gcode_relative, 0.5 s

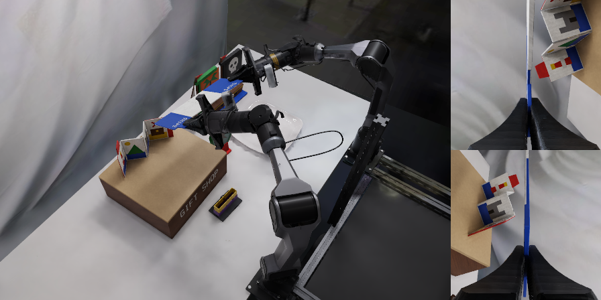R 420 -70 323, 48 86 -15, 43 -9 90, 2. L 391 182 361, 87 28 -40, -43 9 -90, 2. Camera -109 693 1158, 36 -49 -79, -81 -59 0

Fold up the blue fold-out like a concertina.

T1 G91 G1 X-1.3 Y5.8 Z-6.4 A-4.8 B0.8 C1.8 S0.0
T2 G91 G1 X3.0 Y3.0 Z2.6 A12.4 B-0.4 C-5.9 S0.0
